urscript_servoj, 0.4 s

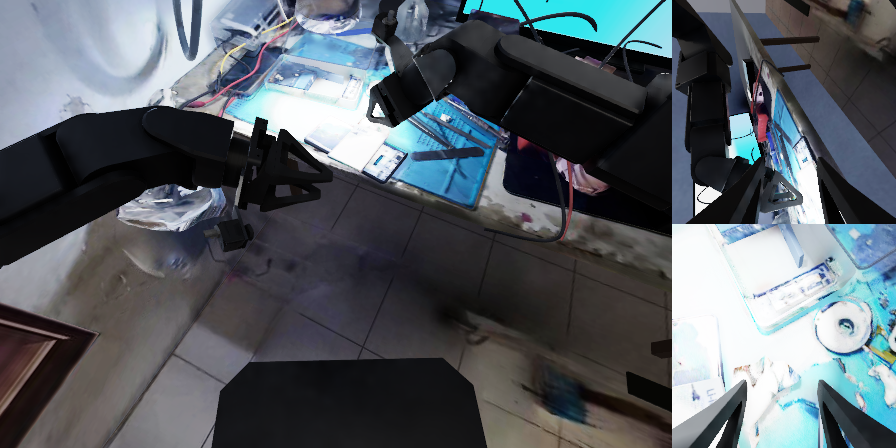R joints -59 30 68 -90 -62 -12 58, 653 -66 26, 44 40 -80, 67 -75 0, 53. L joints 46 -47 -61 115 -44 -25 36, 454 43 73, -1 -92 -40, 5 40 -92, 40. Torso joints 180. Base. Camera 219 23 374, 51 -1 -86, -2 -100 0
servoj([-1.0270, 0.5207, 1.1807, -1.5699, -1.0888, -0.2059, 1.0198]) # right
rq_move(119) # right
servoj([0.8112, -0.8211, -1.0725, 2.0141, -0.7614, -0.4319, 0.6328]) # left
rq_move(154) # left
set_torso([0.180])
set_base([0.000, 0.000, 0.0000])

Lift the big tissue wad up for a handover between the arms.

servoj([-1.0361, 0.5171, 1.1842, -1.5699, -1.0888, -0.2059, 1.0198]) # right
rq_move(116) # right
